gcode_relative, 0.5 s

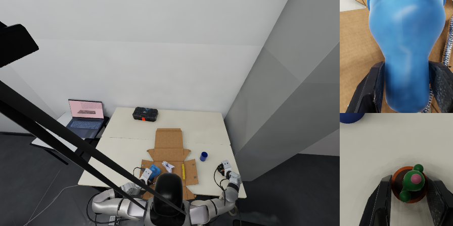R 320 -385 21, 65 25 -72, 36 -93 -1, 34. L 219 140 48, 61 -33 -72, -49 -87 -1, 45. Camera -79 -15 1034, 69 4 -72, 5 -100 0

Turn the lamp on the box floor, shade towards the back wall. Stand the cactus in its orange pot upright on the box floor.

T1 G91 G1 X-0.8 Y-0.8 Z-0.7 A-0.1 B0.2 C-0.1 S27.9
T2 G91 G1 X13.4 Y-10.7 Z25.7 A0.1 B-0.3 C-11.6 S34.8
